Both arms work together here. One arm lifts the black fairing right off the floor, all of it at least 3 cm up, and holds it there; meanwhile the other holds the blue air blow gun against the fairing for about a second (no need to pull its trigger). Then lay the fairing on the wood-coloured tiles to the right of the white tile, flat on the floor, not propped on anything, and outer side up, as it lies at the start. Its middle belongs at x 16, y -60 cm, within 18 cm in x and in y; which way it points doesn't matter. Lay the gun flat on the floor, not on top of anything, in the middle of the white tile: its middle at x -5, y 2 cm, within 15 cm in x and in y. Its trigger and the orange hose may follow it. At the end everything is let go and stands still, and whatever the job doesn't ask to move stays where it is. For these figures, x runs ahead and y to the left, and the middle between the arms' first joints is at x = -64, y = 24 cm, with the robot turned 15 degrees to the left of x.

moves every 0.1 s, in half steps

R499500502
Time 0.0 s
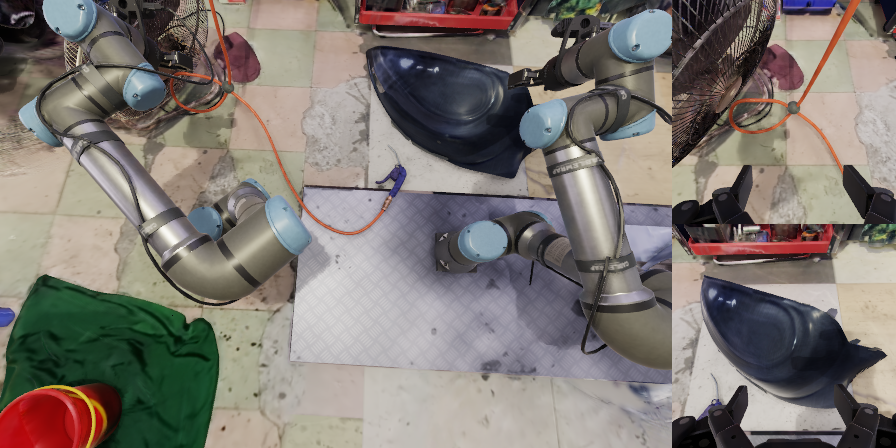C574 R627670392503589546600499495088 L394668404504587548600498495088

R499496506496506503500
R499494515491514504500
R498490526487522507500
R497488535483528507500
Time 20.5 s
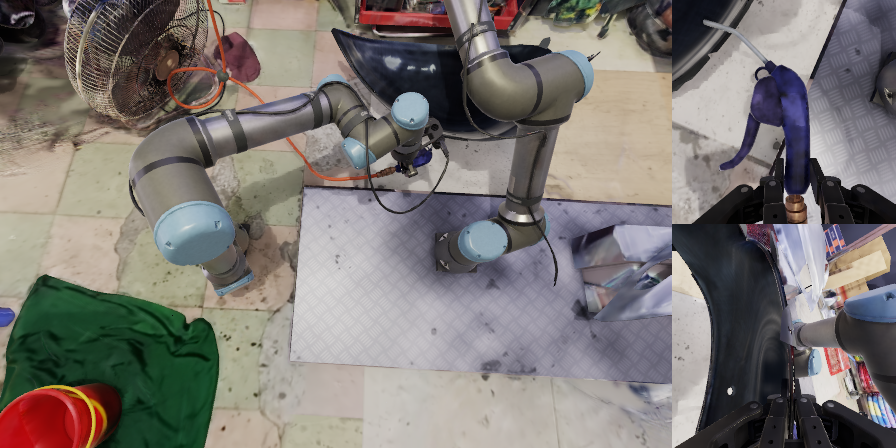C574 R606670415534548419481419445006 L553712354519598508535501406028

L489480474
L493492487
hold
hold
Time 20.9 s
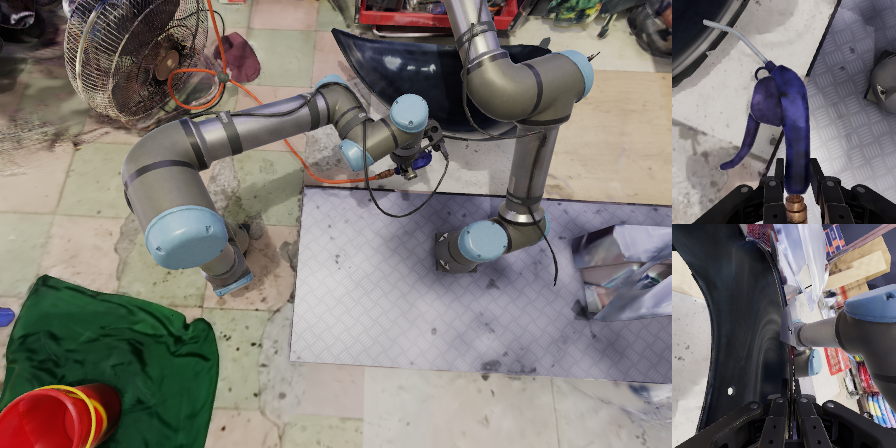C574 R606670415534548419481419445006 L552710351519598507535501406028

hold
R510502503
R539510512497496496495
R583518524494492494495
R628530536490486493495
R667536544487482491495
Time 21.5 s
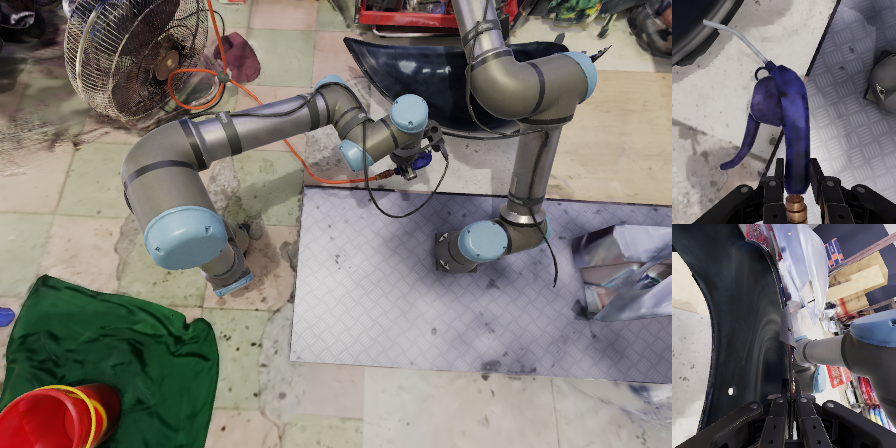C574 R623673420540544419482418446005 L552710351519598507535501406028

R699542547485478490495
R726544548481476490495
R745546542476474490495
R758548535472472492495
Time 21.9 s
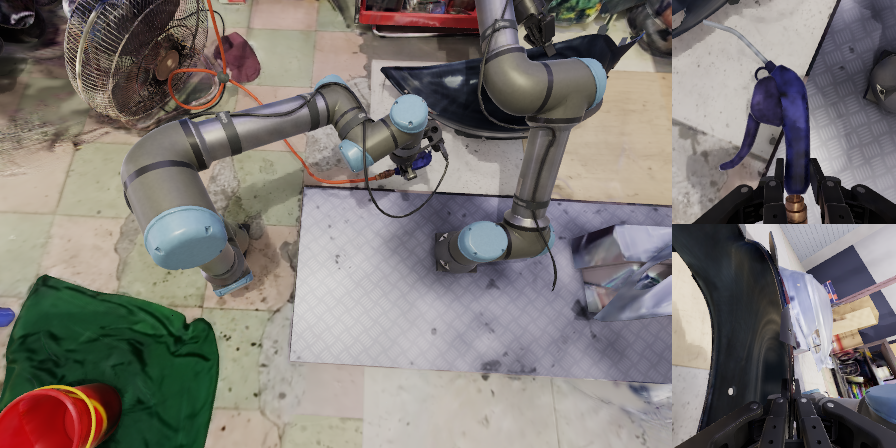C574 R664681428555531422484413454005 L552710351519598507535501406028

R762548527470472493495
R761550517468472496495
R752552507469472499495
R736552499470474502495
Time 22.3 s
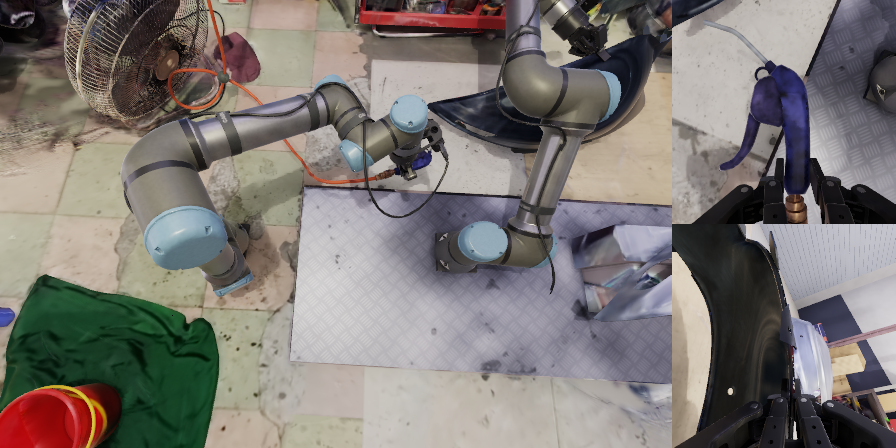C574 R711689430569516429489406469005 L552710351519598507535501406028

R712554493471478503495
R685550490474480502495
R650544487478484504495
R613536488482488504495
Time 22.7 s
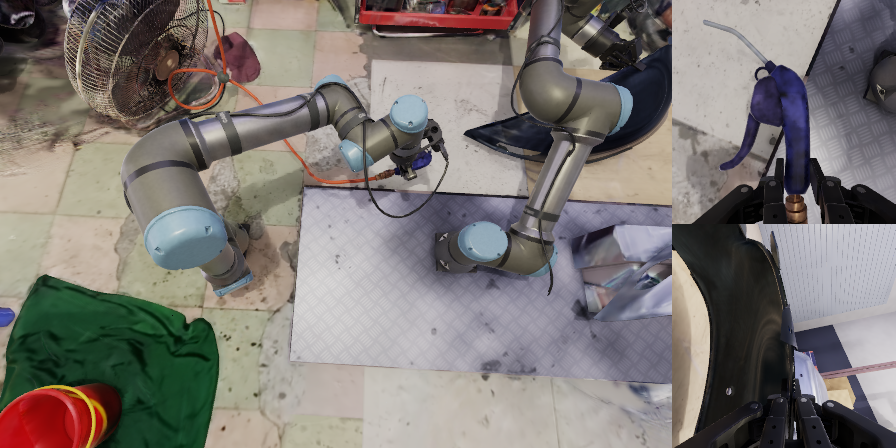C574 R744697429577507437494402482005 L552710351519598507535501406028

R568526491487494502495
R530514495496496500495
R507508499
R500506500
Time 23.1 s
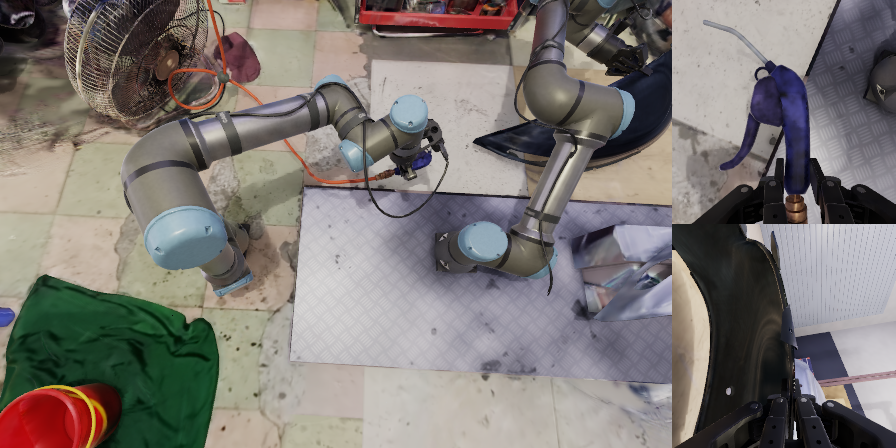C574 R750700428579505438495401486005 L552710351519598507535501406028

hold
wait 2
L513506514
L545522551499498497490
L589548604
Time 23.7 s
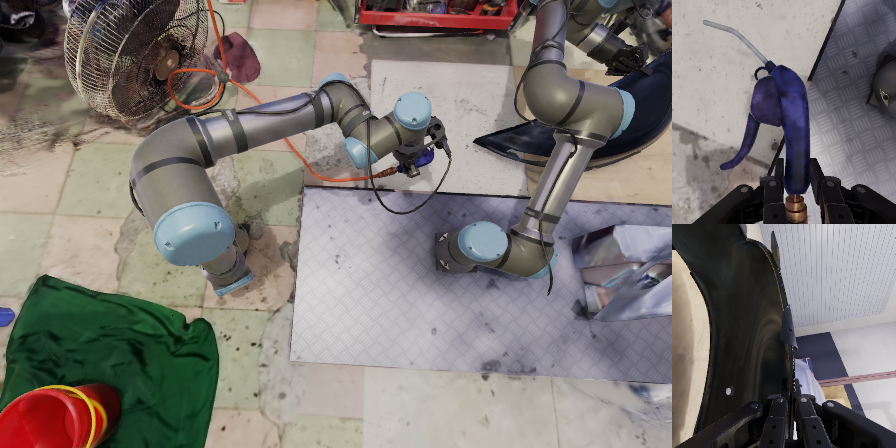C574 R750699428579505438495401486005 L556712356519598507535500406028

L623582656499494497490
L636616691499492497490
L629646709500490496490
L610664706500492496490
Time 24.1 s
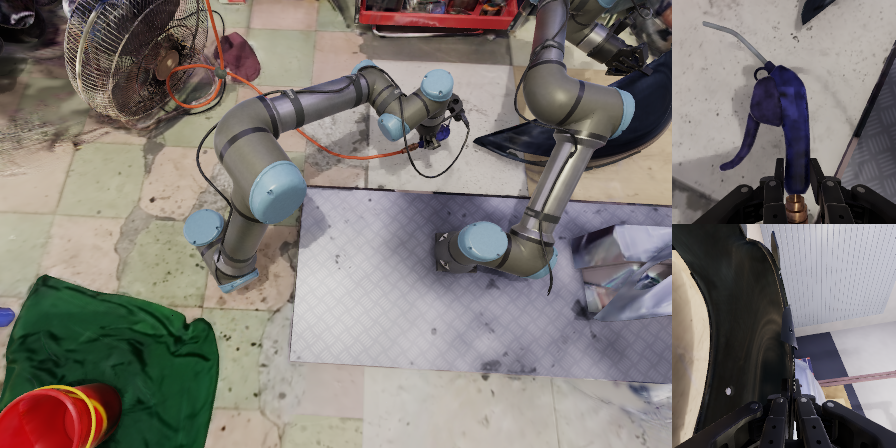C574 R750699428579505438495401486005 L580733390521597508540499408028

L583664685499494497490
L557644648499494497490
L531598596
L511548542
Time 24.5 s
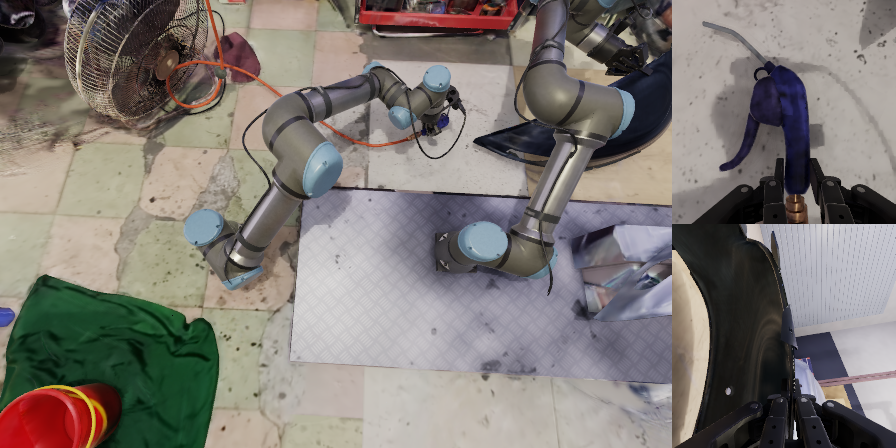C574 R750699428579505438495401486006 L589755414522597509543499410028

L503514511
hold
hold
hold
hold
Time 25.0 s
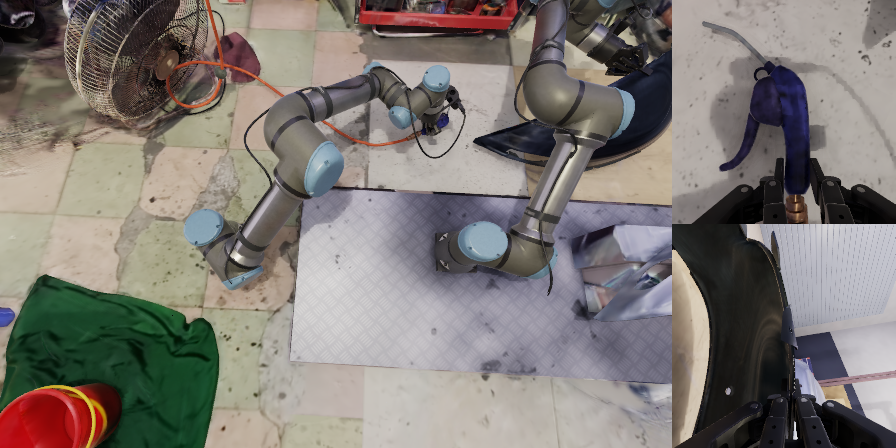C574 R750699428579505438495401486006 L590756415523597509543499410028

hold
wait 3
R500508500 L499506502
R500514500 L499512502
R500516500 L500512500
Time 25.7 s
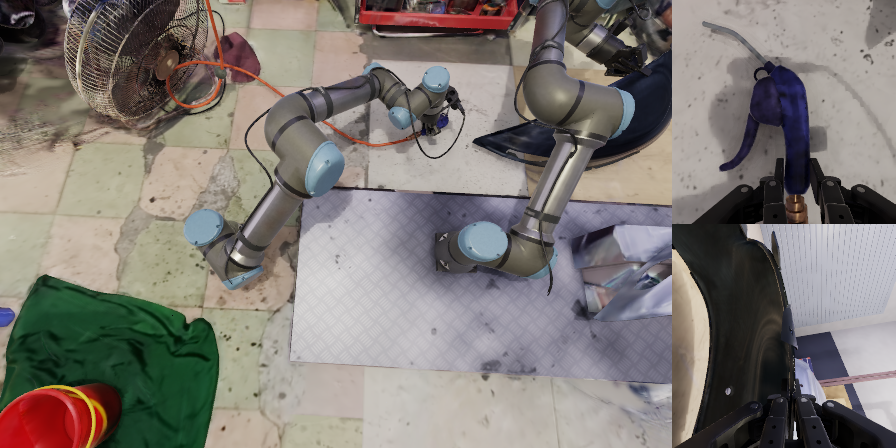C574 R750700428579505438495401485006 L590757415523597509543498410028

R500516500 L498514499
R500516500 L498512499501502498490
R501518498 L498514499
R501516498 L498512499
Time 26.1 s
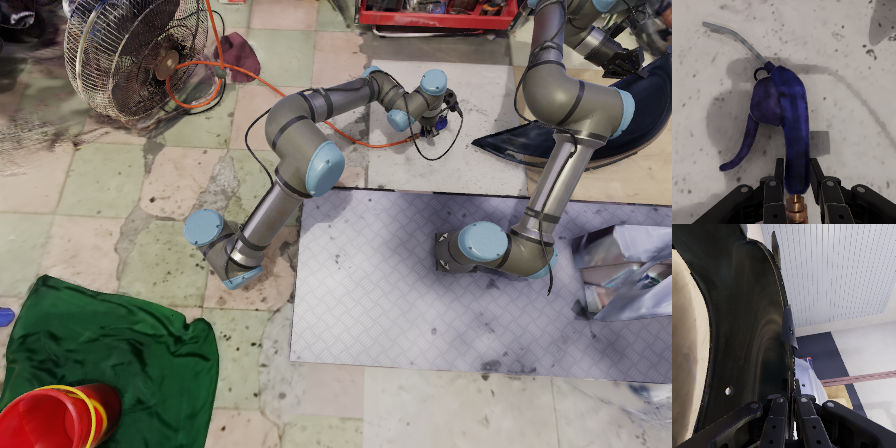C574 R750703428579505438495401486006 L589760415523597509542498409028

R501514498 L500508500
R500510500 L500510500
R500510500 L500510500
R500510500 L500508500
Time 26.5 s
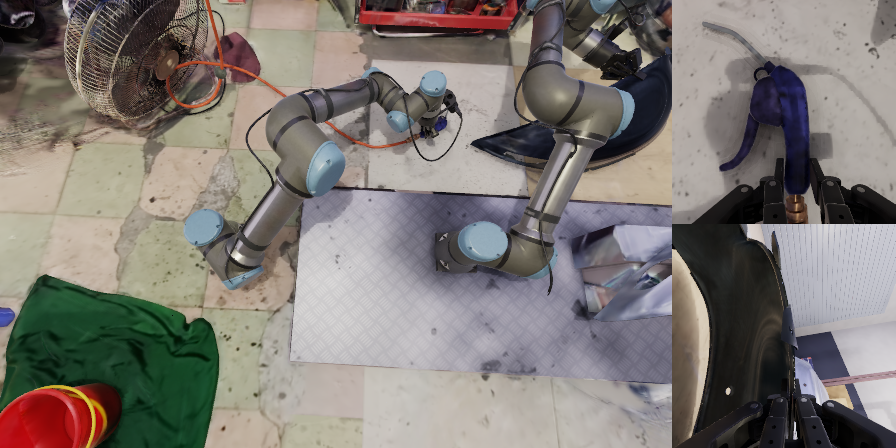C574 R750705428579505438495401485006 L589761415523597509542498409028

R500512500 L500508500498502499490
R500510500 L498508499
R500510500 L498506499
R501506498 L498504499
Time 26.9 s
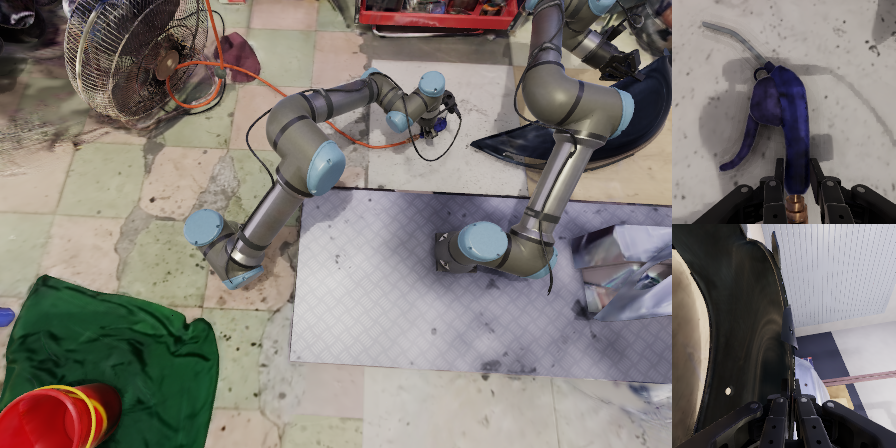C574 R750706428579505438495401485006 L589762415524597508541498409028

R501508498 L500504500
R501508498 L500506500
R500508500 L500506500
R500508500 L500506500
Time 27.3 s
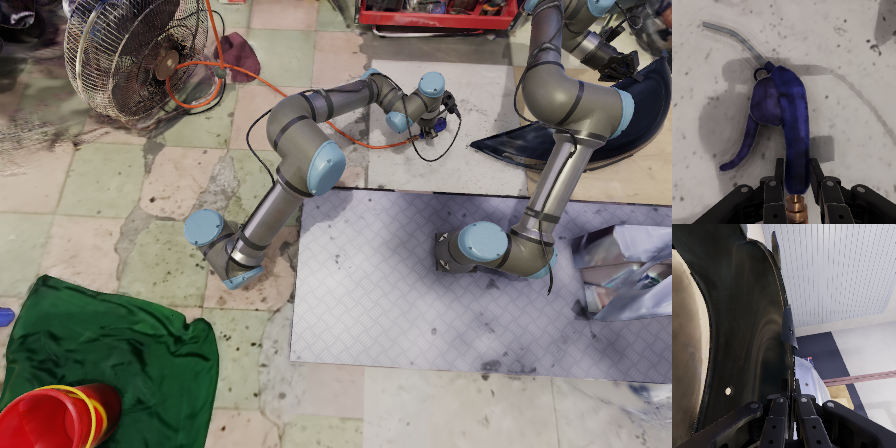C574 R750707428579505438495401486006 L589763415524597508541498409028

R500508500 L500506500501500498490
R501508498 L498506499
R501508498499500502495 L498506499
R500508500
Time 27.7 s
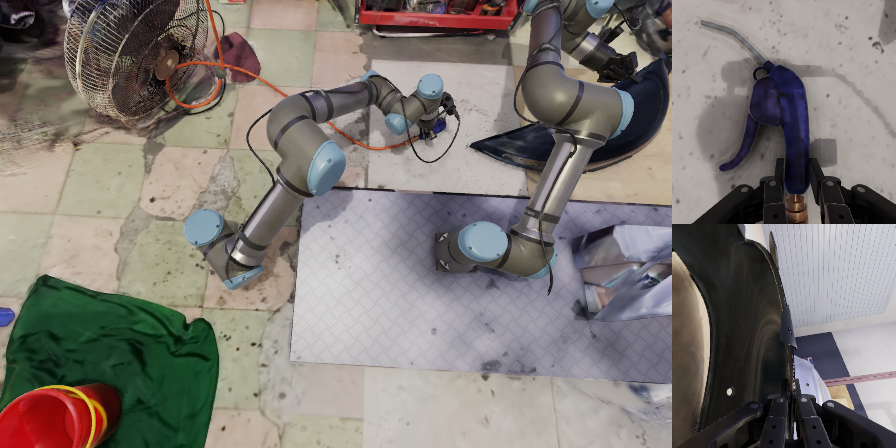C574 R750708428579505438495401486006 L589764415525597508541498409028

R500506500
hold
hold
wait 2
R501500498500500500540 L500500500500500500525
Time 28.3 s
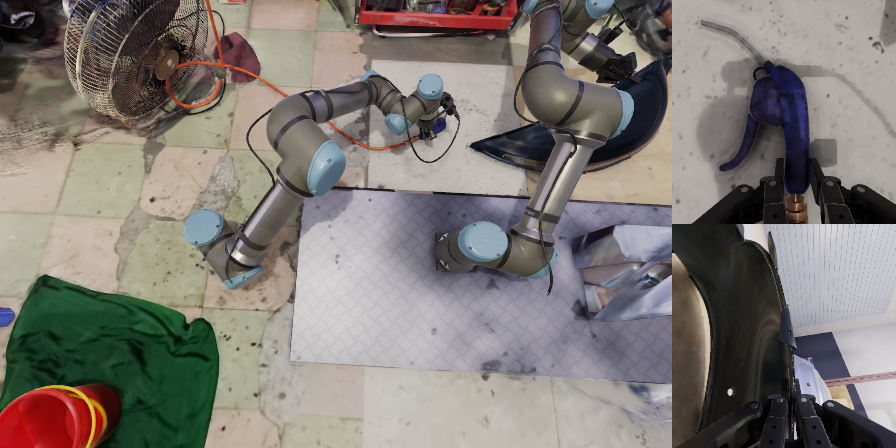C574 R750708428579505438495401486005 L589764415525597509541498409028

R501500498500500500540 L500500500500500500525
R501498498500500500540 L500500500500500500525
R500498500500500500540 L500500500500500500517
R500498500500500500540
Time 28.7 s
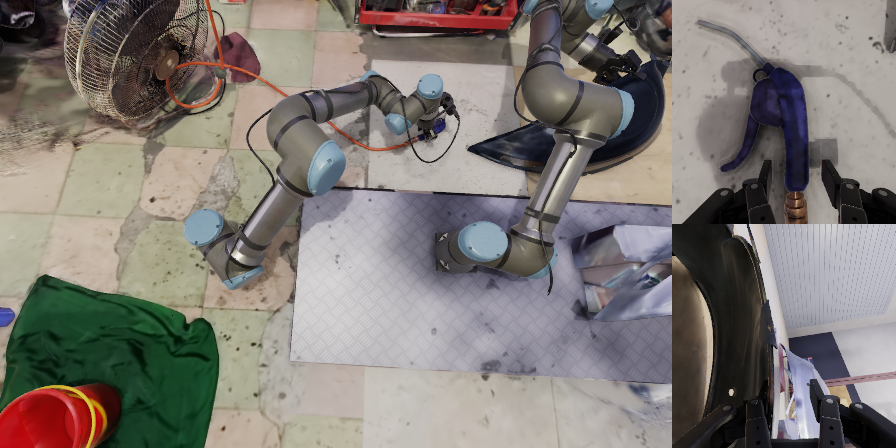C574 R750709428579505438496401486050 L589764415525597509541498409053

R500498500500500500531
R500500500500500500518
R500500500500500500505
hold
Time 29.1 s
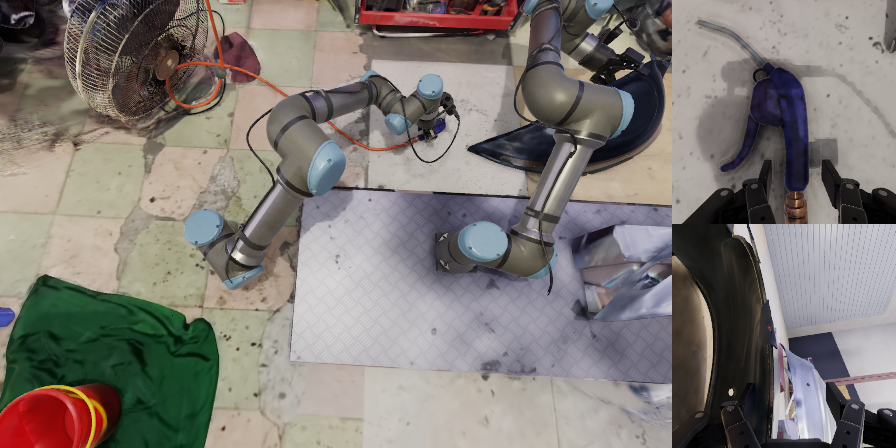C574 R750709428579505438496401486074 L589764415525597509541498409053

hold
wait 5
R497494505502500501514 L500490500
R495490513505500503514 L500480500
R487480529513500505513 L496458498
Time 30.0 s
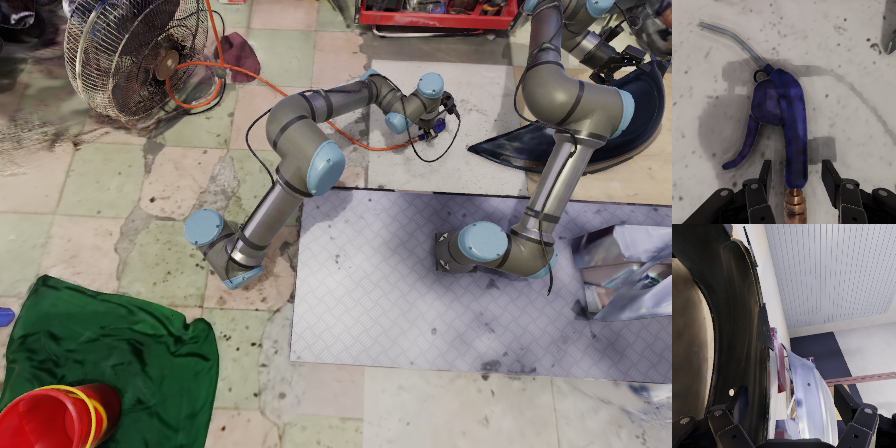C574 R749708428578506438496401485087 L589763415524597508541498409053

R479472543519500508500 L495442497
R475456550522500510500 L489428494
R475448550524500510500 L487424495
R479442543522500510500 L483426493
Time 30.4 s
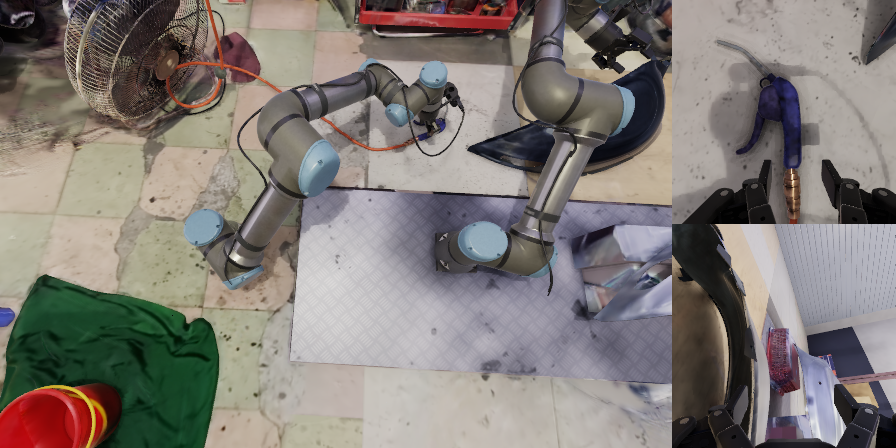C574 R745700438578520440502404471088 L587750414525597509541498409053

R480442537520500509500 L481432492
R487454525514500508500 L486448492
R491468518511500506500 L489462494
R496486507 L495482497
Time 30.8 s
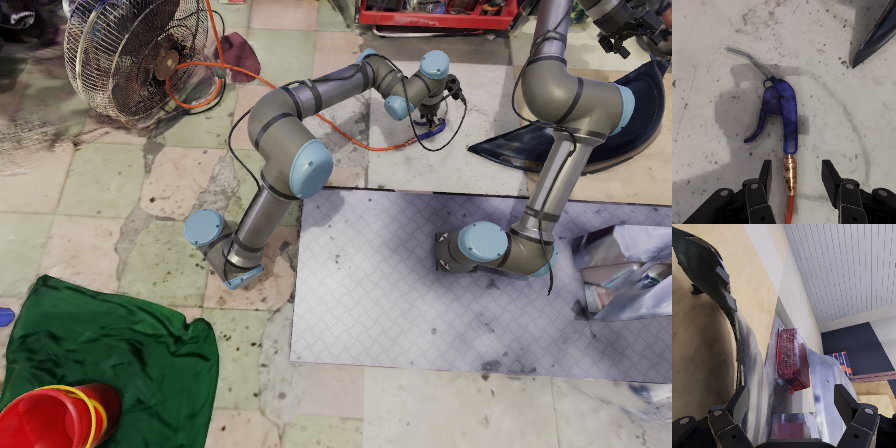C574 R743692442576529442506408462088 L585741413525597509541498409053

R497494505 L496492498
R497504501
hold
R499506502
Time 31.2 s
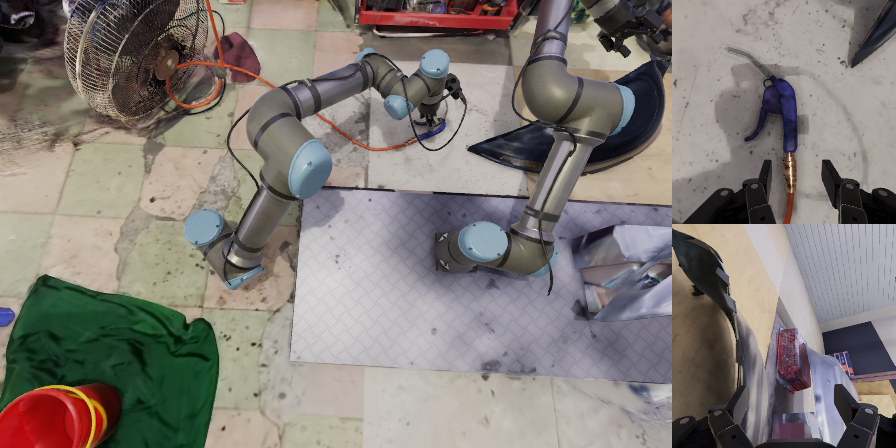C574 R743691442576529442506408462088 L585741412525597508541498409053

hold
hold
R499506502
R500504500
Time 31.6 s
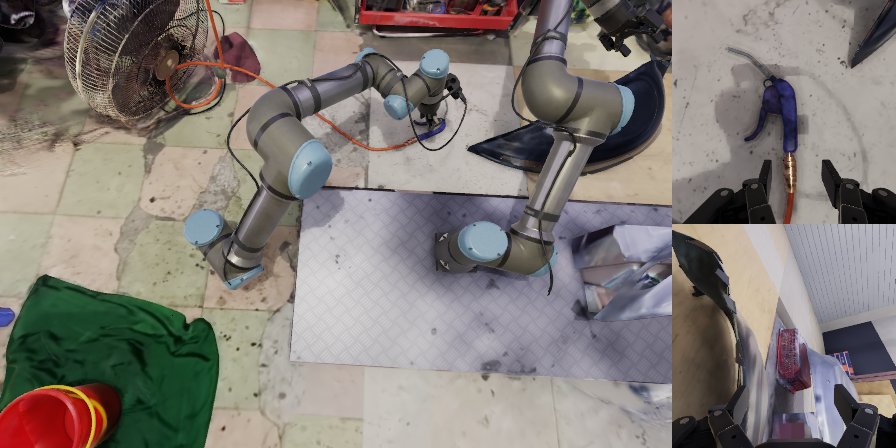C574 R743691442576529442506408462088 L585741412525597509541498409053

hold
hold
hold
hold
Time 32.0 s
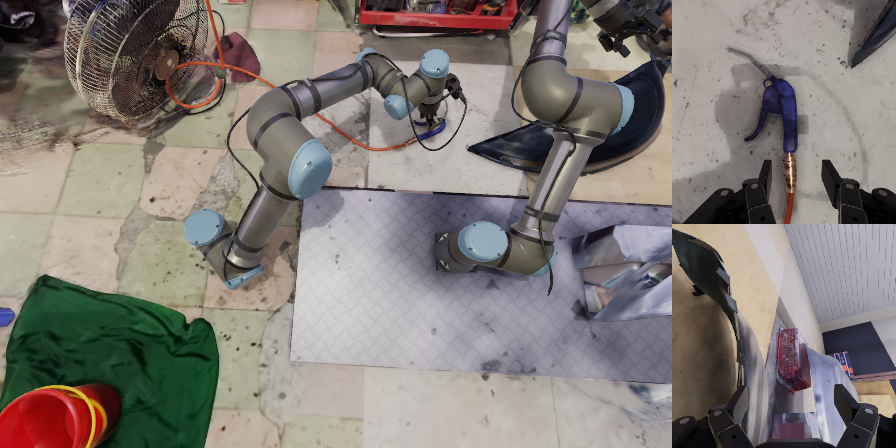C574 R743692442576529442506408462088 L585741412525597509541498409053

hold
hold
hold
hold
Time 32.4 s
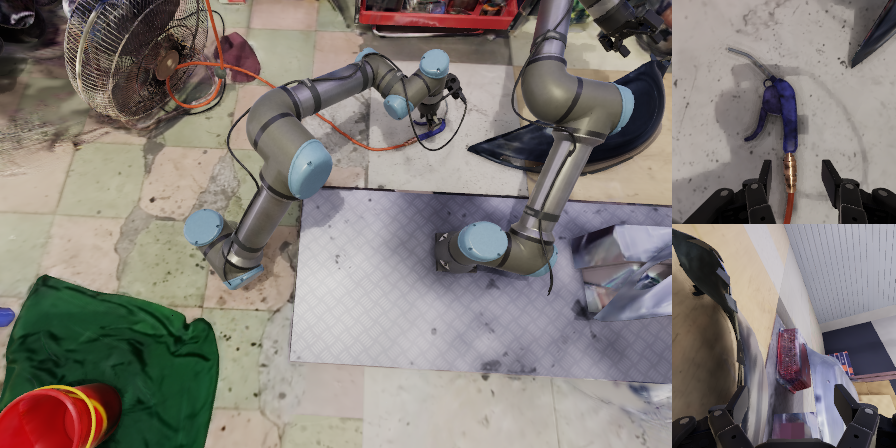C574 R743692442576529442506408462088 L585741412525597509541498409053

hold
hold
hold
hold
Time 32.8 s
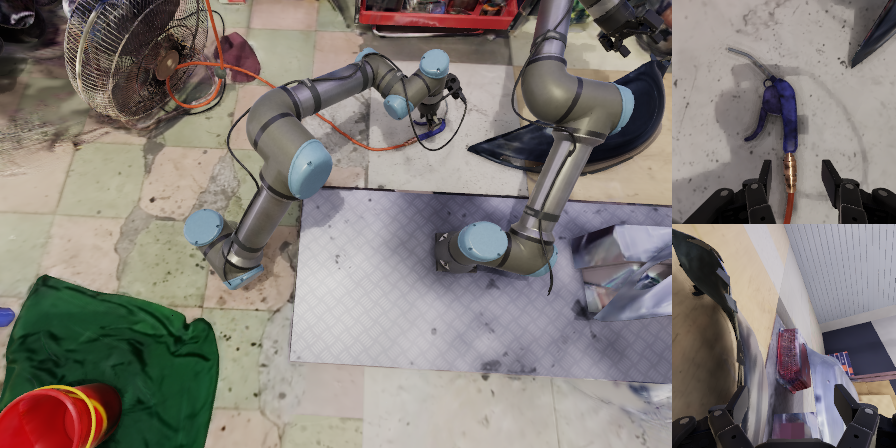C574 R743692442576529442506408462088 L585741412525597509541498409053

hold
hold
hold
hold
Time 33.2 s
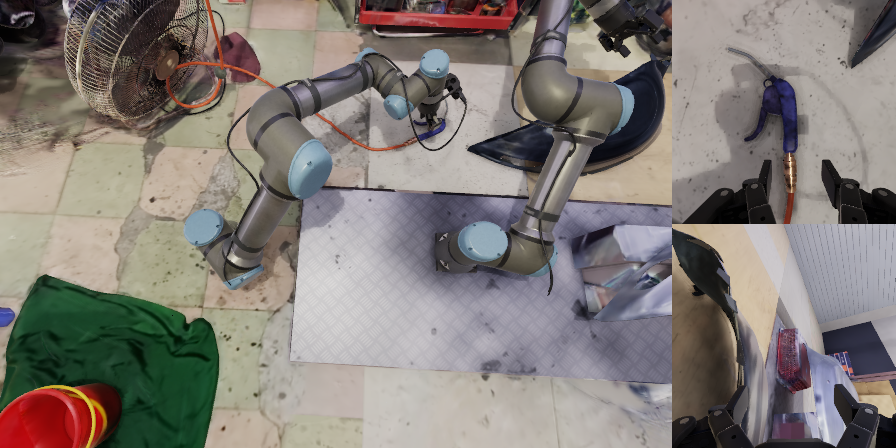C574 R743692442576529442506408462088 L585741412525597509541498409053

done
